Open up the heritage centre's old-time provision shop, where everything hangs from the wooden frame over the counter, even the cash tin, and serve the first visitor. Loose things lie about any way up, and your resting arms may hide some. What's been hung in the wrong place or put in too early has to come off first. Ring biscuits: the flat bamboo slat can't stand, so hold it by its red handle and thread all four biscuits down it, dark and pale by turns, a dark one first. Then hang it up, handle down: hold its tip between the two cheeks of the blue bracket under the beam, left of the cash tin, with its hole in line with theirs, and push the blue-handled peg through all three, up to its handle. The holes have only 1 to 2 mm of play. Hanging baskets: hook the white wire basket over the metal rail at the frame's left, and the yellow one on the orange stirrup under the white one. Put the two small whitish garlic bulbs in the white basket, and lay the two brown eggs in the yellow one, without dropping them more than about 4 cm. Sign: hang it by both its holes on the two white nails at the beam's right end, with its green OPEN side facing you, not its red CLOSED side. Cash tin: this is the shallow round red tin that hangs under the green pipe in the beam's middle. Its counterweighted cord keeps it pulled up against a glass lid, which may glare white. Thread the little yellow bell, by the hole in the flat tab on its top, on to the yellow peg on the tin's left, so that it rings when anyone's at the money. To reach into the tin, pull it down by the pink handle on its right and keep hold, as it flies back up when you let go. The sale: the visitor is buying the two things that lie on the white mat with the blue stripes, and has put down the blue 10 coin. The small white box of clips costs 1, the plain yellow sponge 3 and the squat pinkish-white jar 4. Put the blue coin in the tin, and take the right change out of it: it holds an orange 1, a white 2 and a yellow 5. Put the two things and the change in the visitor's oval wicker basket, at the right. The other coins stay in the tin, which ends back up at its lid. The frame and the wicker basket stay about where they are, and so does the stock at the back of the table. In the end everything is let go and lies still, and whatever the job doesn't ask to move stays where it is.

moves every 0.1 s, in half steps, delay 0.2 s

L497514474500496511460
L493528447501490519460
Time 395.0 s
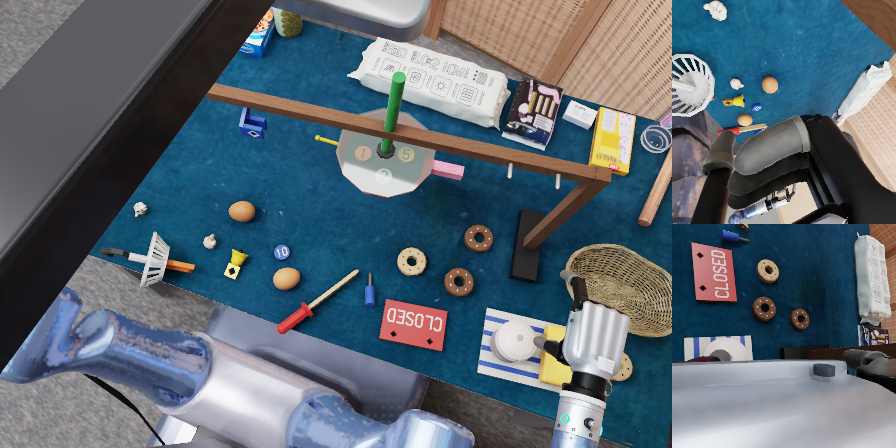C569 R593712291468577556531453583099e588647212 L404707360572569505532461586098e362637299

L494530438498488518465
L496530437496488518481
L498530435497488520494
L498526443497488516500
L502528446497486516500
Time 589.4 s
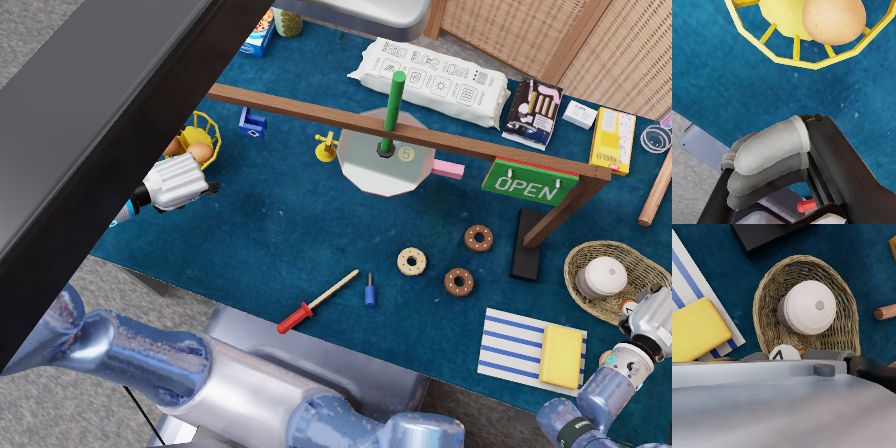C569 R639736296497592539569473567027e592655227 L439734350510599495590493543042e387641331

R540542528499508504490
R542550534498508505490
R527534522499506503490
R520536525499504503490
R523544528499504503490
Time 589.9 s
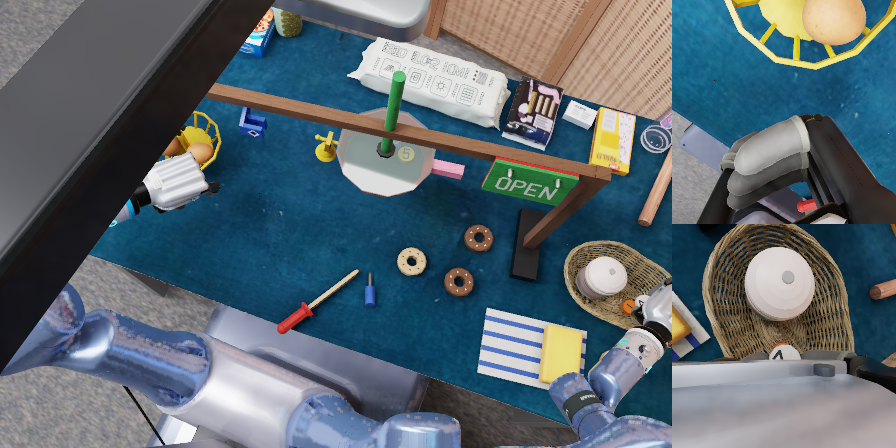C569 R649744301498592539574475563027e591663234 L439734350510599495590493543042e387641331

R517544530499504503490
R509526518
R502522516
R500522517
R494524519
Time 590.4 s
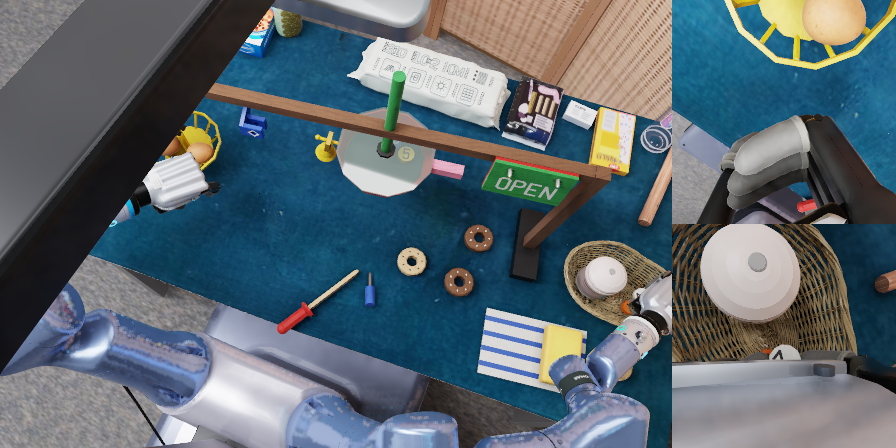C569 R654753306498593538577477560027e588673241 L439734350510599495590493543042e387641331

R497512514
R497510510
R500510511
R498514511
R496514512
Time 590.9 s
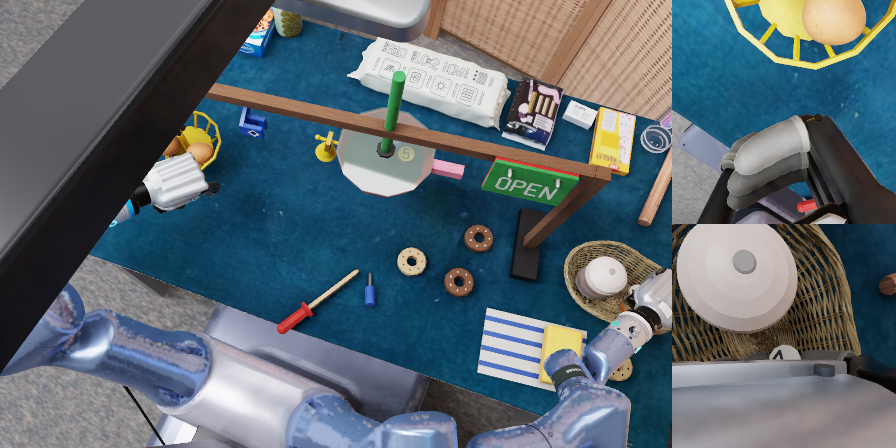C569 R654758309498592538577477560027e586678244 L439734350510599495590493543042e387641331

R495514510
R497512510
R498506507500500500517
R498502505500500500517
R499500503501500502512
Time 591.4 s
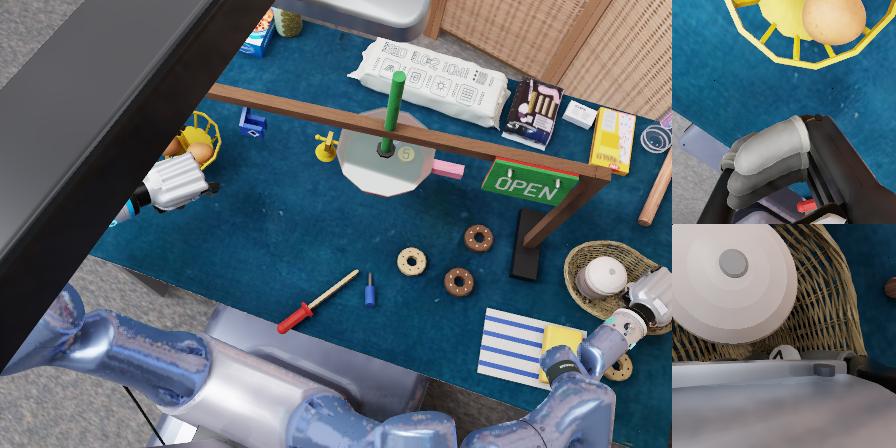C569 R654761311498592538577477560027e584682246 L439734350510599495590493543042e387641331

hold
hold
hold
hold
hold
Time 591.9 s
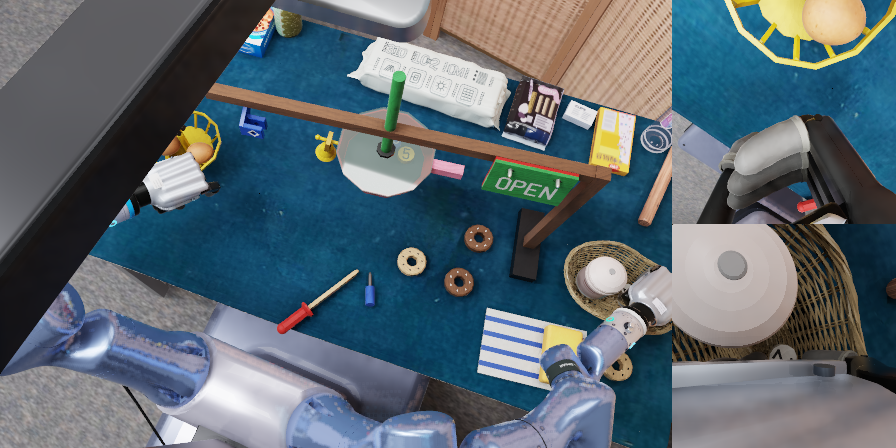C569 R653761311497592538577478560031e585680245 L439734350510599495590493543042e387641331

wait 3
R501464478
R501426457500502500500
R502404452506518500500
R485408465510530503500
R467424474512534509540
R466430472512534510540
R456456472511532513537
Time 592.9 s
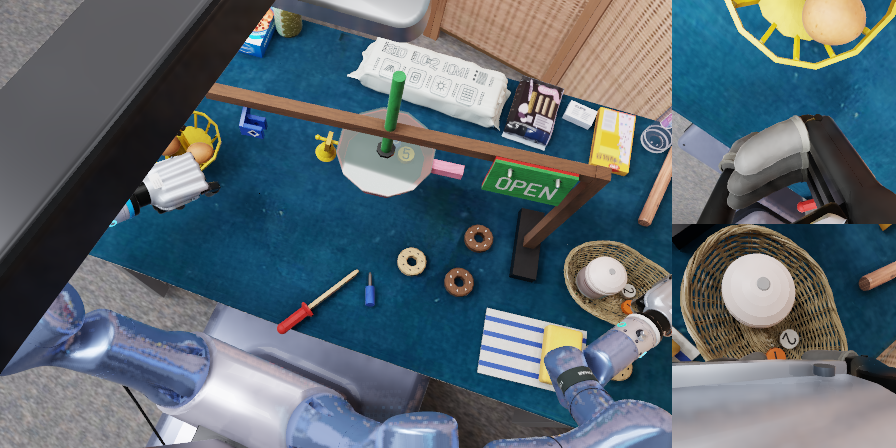C569 R651744304499591540582478552031e591665238 L439734350510599495590493543042e387641331

R449474470507532514524
R441502466505530515512
R442514468505526513500
R451522471502520512500
R455522470501522508500
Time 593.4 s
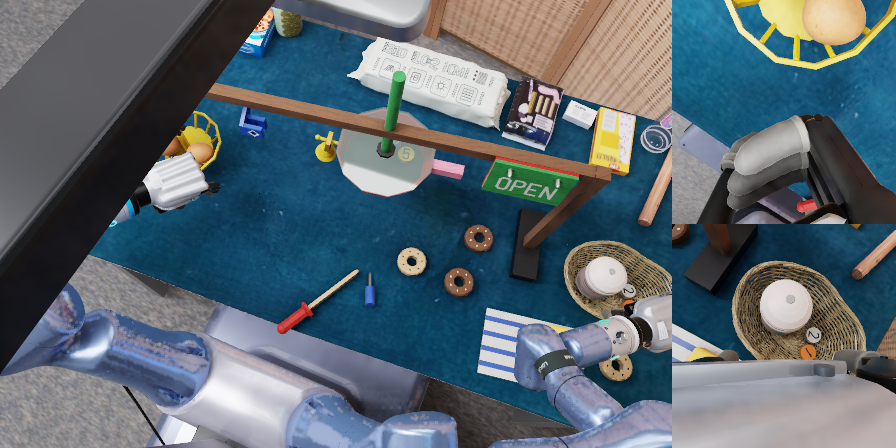C569 R639734297502588548596484525086e592657238 L439734350510599495590493543042e387641331

R454526461500526506500
R455526463500522506500
R460528459501522504500
R461532457502524506500
R463534458500522506500
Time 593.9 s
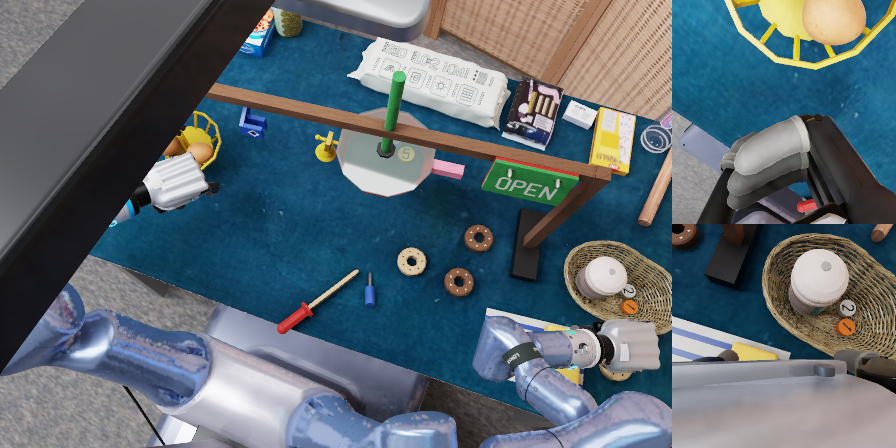C569 R625741287506587549600492503086e590667241 L439734350510599495590493543042e387641331

R471528468499518504500
R478526476499514504500
R484522480501510504500
R487518481501508504500
R488516485499508503500
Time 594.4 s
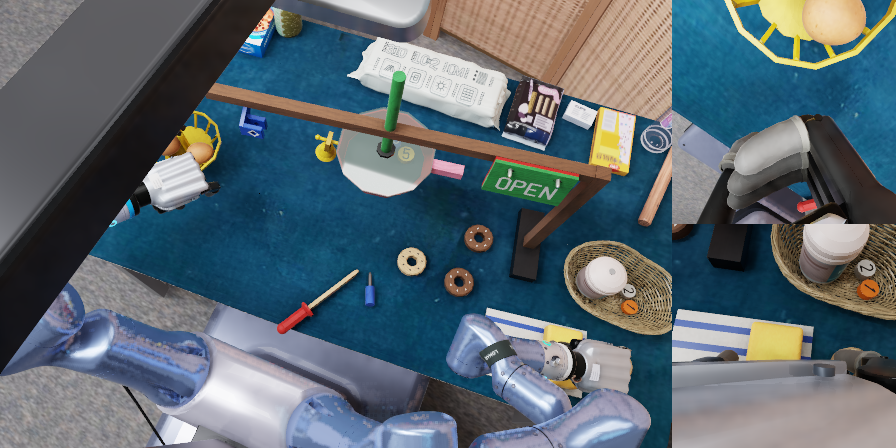C569 R618748280509587549599497487086e587676242 L439734350510599495590493543042e387641331

R490514489499506503500
R490512491501504502500
R492510490501506502500e498500507
R491512488501506502500e500500511
R492510490
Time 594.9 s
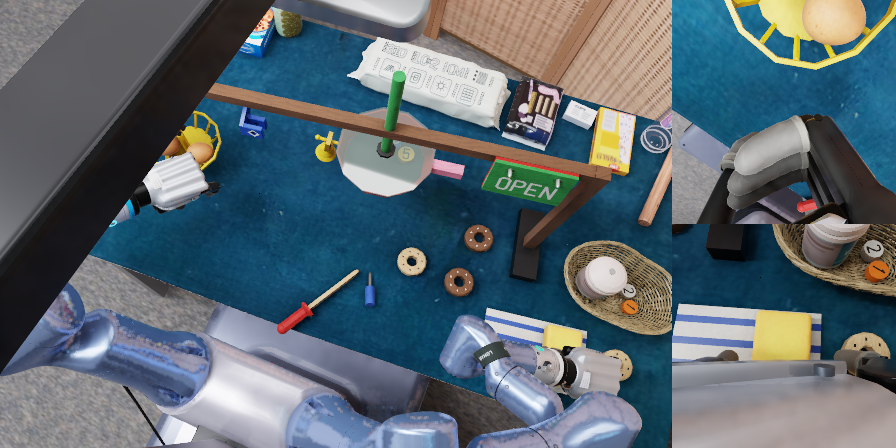C569 R615751277510586550598499482086e586679242 L439734350510599495590493543042e387641331

R497506492
R499502496
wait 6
R499518503
R500532506498502501500
R500532511
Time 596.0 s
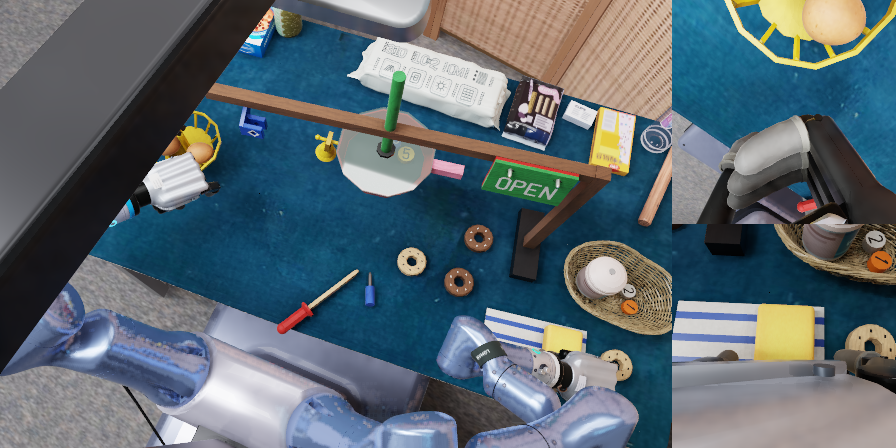C569 R614752276510586549598500480086e586679243 L439734350510599495590493543042e387641331

R498516507
R499514504
R502514506
R501516508
R501514508
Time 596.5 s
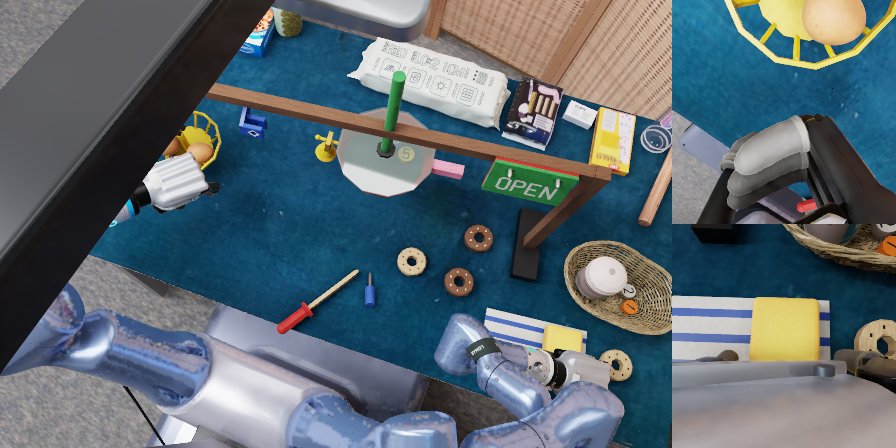C569 R614758277511587548598500479086e584683245 L439734350510599495590493543042e387641331

R498514507
R500514506
R500512506e500498511
R500504506501500502460e501494508
R499500503501500502460
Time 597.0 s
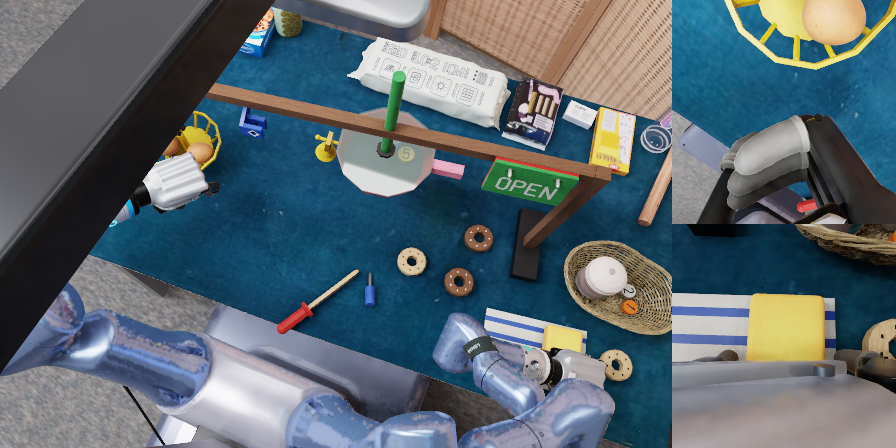C569 R614763278511587549598500479086e582685246 L439734350510599495590493543042e387641331

R503498501502500499460
R503498501500500500460
R503498501500500500460
R503498501500500500460
hold
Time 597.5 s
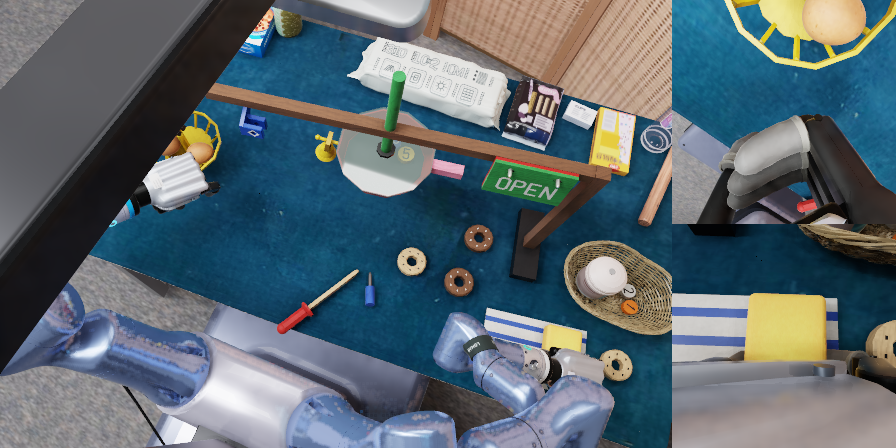C569 R614763278510587548598501479057e583683247 L439734350510599495590493543042e387641331

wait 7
R501452502
R503406501499498498490
R527396505495484491490
R541412508488470490490
R550424514485466488490
R550432520484468487490
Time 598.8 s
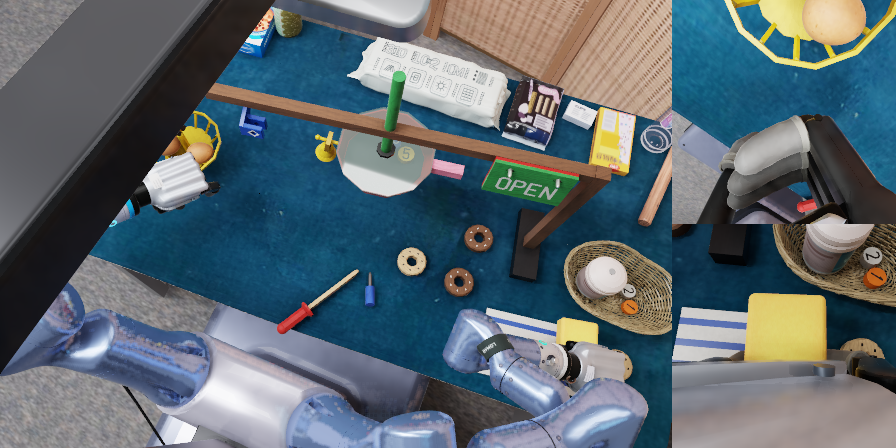C569 R617746279508588546599497487057e588673245 L439734350510599495590493543042e387641331

R551444524484468487490
R553454528483466489490
R551464528483468489490
R551468528483468489490
R549476525483466489490
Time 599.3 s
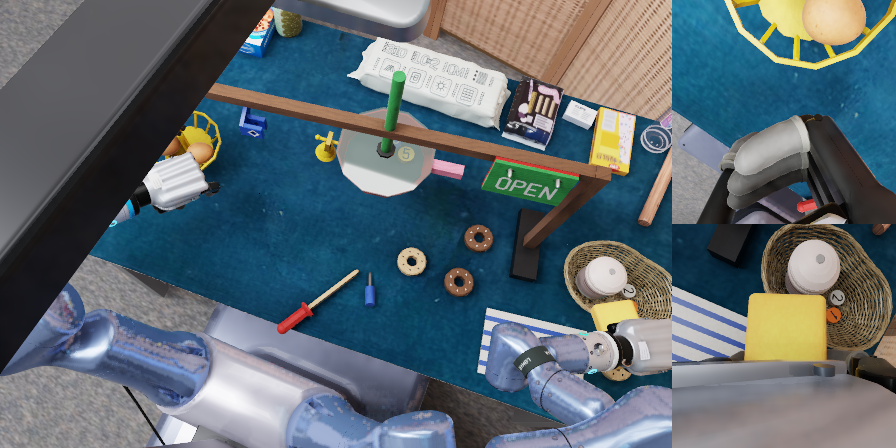C569 R629732284506593536598488516057e592654242 L439734350510599495590493543042e387641331

R548478521483466489490
R543488514481466490490
R543492512484466491490
R540504511484466491490
R538510512484464491490
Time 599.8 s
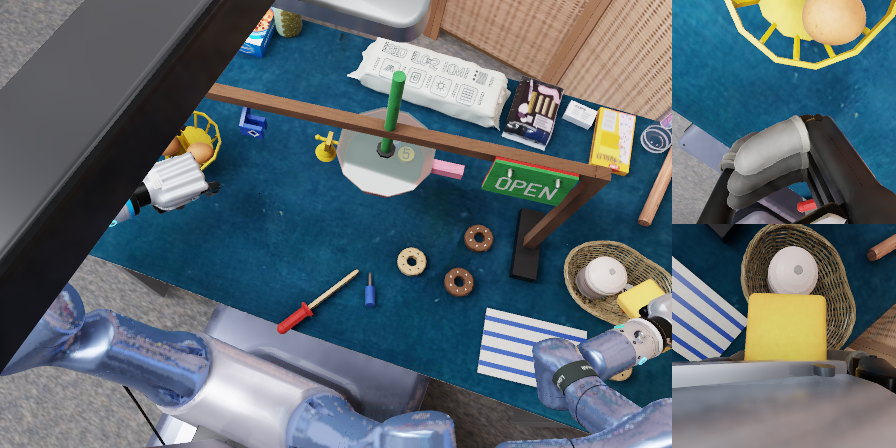C569 R643725291507597522585483549057e591643237 L439734350510599495590493543042e387641331

R536522517485464493490
R538530518486464490490
R534546524484464491490
R533556526481464490490
R519536517489478493490
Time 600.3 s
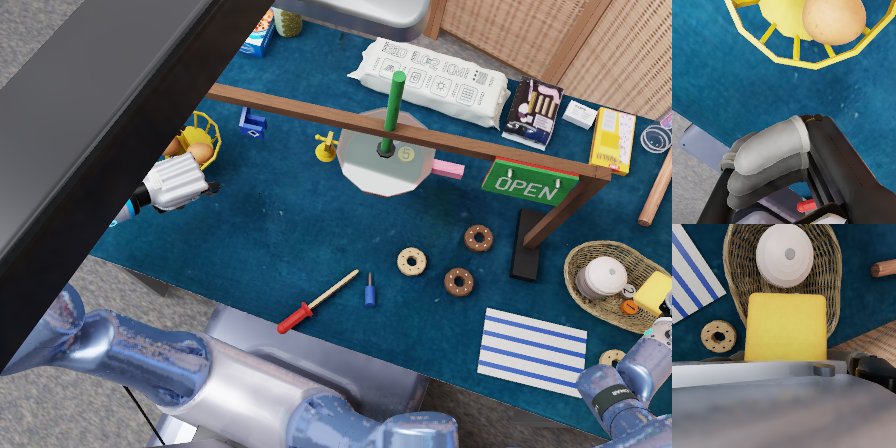C569 R652727296509599514566483573057e592643234 L439734350510599495590493543042e387641331

R516540513492482495490
R518550521492480495490
R512546515489482493490
R500536511495492498490
R496536506
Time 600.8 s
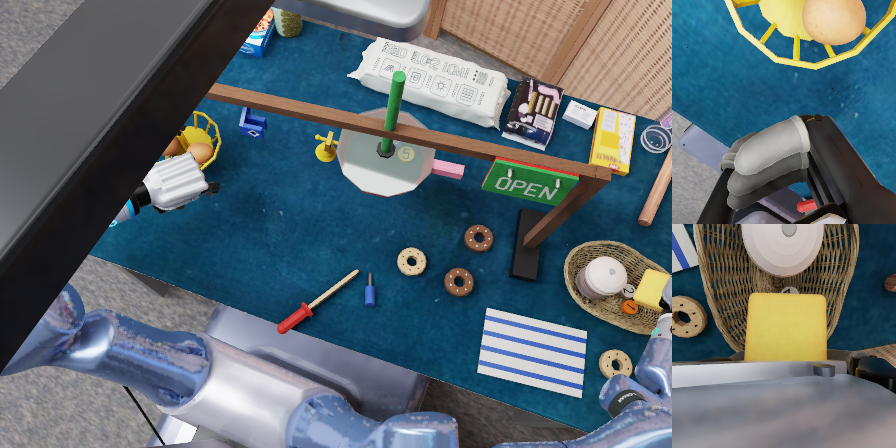C569 R659738302513599508548487587057e592656236 L439734350510599495590493543042e387641331

R492528503
R494522502
R496522501
R492528501
R494516502
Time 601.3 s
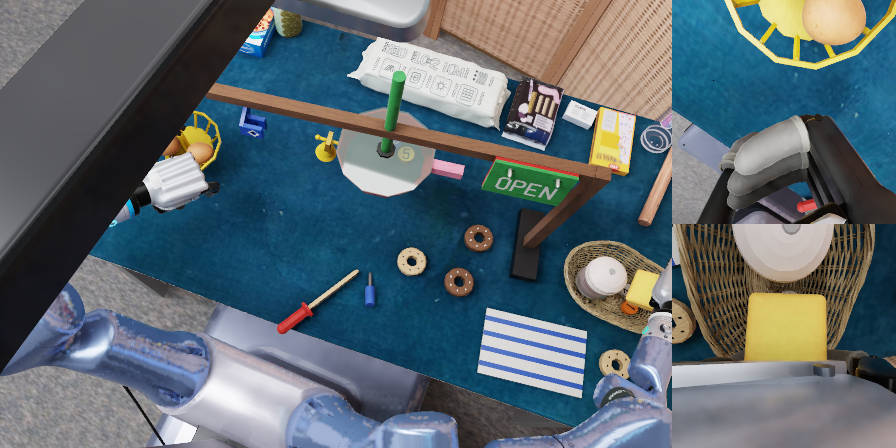C569 R659746304514599506545488589057e591663239 L439734350510599495590493543042e387641331

R496512501
R496514501
R496518501
R496518501
R494518502
